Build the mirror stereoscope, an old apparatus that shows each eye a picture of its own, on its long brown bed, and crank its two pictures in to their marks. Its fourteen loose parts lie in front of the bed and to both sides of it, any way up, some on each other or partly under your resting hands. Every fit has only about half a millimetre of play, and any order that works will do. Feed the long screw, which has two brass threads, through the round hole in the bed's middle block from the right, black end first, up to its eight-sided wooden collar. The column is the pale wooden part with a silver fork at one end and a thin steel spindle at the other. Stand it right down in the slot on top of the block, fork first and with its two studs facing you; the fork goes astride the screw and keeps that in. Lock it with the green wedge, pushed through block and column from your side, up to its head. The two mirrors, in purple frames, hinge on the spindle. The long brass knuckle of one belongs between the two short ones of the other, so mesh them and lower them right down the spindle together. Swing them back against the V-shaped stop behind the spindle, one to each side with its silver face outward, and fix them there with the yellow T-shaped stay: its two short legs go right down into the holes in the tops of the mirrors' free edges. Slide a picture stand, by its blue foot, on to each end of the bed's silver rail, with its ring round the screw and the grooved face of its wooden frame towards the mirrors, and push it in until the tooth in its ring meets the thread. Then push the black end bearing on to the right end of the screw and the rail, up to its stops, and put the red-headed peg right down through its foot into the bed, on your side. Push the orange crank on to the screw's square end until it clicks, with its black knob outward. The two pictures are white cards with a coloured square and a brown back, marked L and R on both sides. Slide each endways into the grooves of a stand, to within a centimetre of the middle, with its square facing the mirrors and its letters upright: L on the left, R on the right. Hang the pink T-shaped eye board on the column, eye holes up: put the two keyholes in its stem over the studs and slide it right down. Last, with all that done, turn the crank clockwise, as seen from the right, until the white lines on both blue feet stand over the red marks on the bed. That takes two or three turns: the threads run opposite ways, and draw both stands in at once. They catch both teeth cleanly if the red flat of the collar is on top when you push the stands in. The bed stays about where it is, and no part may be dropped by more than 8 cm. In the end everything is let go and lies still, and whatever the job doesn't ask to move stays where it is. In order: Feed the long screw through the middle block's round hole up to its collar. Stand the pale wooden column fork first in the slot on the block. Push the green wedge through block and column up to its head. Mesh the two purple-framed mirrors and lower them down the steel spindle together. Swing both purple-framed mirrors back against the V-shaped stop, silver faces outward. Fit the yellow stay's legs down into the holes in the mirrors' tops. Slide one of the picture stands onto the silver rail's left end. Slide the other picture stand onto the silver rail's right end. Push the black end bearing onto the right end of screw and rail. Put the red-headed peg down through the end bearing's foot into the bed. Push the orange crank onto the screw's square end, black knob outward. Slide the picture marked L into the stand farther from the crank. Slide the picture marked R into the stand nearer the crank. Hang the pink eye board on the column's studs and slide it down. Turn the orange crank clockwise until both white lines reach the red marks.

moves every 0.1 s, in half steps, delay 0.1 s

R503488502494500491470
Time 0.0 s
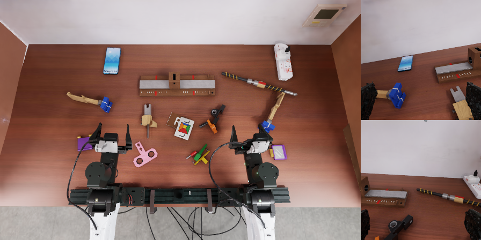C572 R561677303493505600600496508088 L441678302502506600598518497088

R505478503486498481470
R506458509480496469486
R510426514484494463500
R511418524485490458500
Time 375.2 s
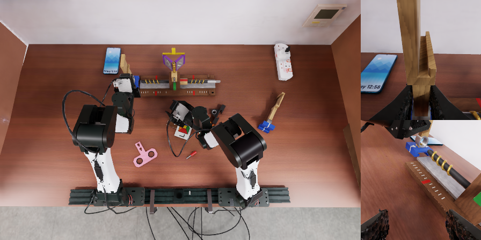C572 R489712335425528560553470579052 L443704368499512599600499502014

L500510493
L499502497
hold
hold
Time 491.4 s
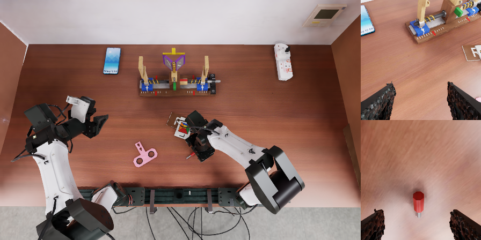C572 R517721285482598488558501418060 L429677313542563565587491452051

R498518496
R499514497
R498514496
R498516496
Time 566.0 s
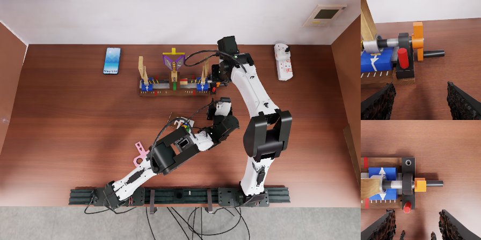C572 R544695363502592538600497503039 L544717345508526596599504490051

R498504499 L432424519493514517500
R498504499 L425422512494516520500
R501504498 L427434502492518523500
R494508487496490495540 L426446492490520522500
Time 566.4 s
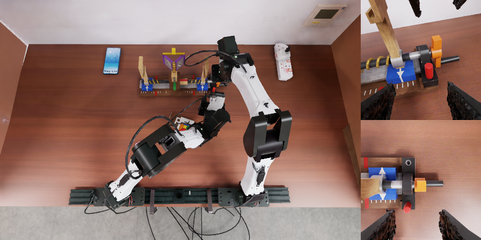C572 R544695363502592538600497503039 L534707347512532594598512483051

R485512476491482492540 L425452483490522522500
R485510473492478490528 L432460483492520519500
R472498474495470489510 L431466478492520519500
R457490471495462489505 L425474472491520521500
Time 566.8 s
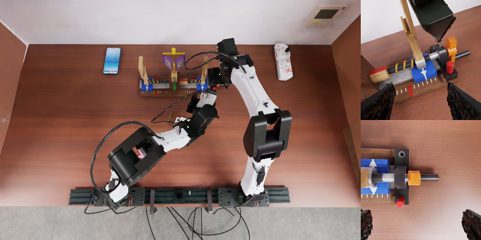C572 R547697361507594535600491505085 L524699344518538591594520473051

R439486469494454491500 L417478466490520522500
R447484479498462496500 L440482479494516516500
R467480481499468494500 L443488474496516514500
R472484477497468493500 L435502461492518516500
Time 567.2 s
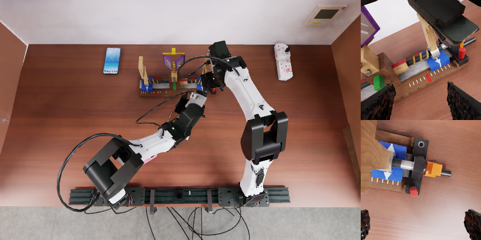C572 R540697357505594532597487522088 L513694339522543588590527464051

R468484472497464491500 L420504451489520519500
R471486478497470493500 L442496468494514513500
R470486480498470492500 L447500464495516511500
R471484483498468492500 L443514452494518513500
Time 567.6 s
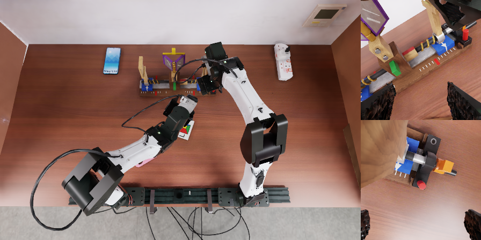C572 R536695353505595531593484534088 L504693333526547584585531457051

R467482481499466490500 L426522441492520516500
R475482488503472492500 L448512458495516511500
R475478488503472492500 L448516463493516510500
R476478486504472491500 L440526457488516511500
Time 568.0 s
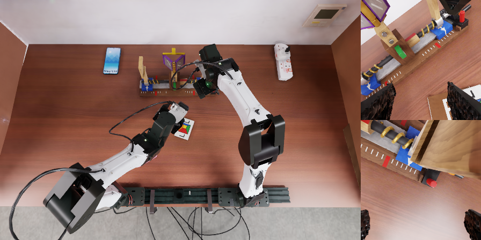C572 R532695351504595530587482546088 L495694325530551581579534449051

R471476483504468491500 L424534449484516513500
R476478486504474493500 L450520464490514508500
R478484486503472492500 L447514482489512505500
R479490481501470488500 L432520493483510508500
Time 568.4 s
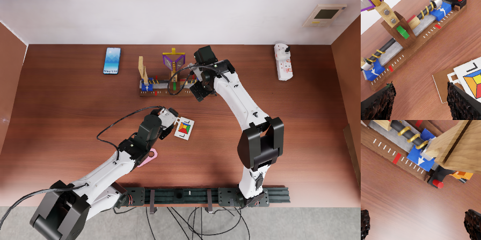C572 R529694348504595531580478557088 L485696320532557576574534443051

R472492477499466487500 L413520497478506507500
R478490483501472491500 L447510496488508504500
R479490484501472491500 L456490504489508498500
R481490482502470489500 L445480511487506494500
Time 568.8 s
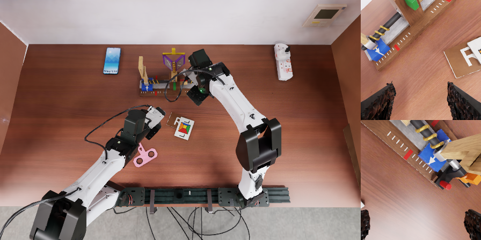C572 R525694345505595530570476567088 L473700319529567568573530439051

R473492479502466489500 L426474520486500493500
R477492484503472492500 L454470518496504492500
R478492486503472492500 L457468510495504489500
R478492486503470492500 L447472500490502486500
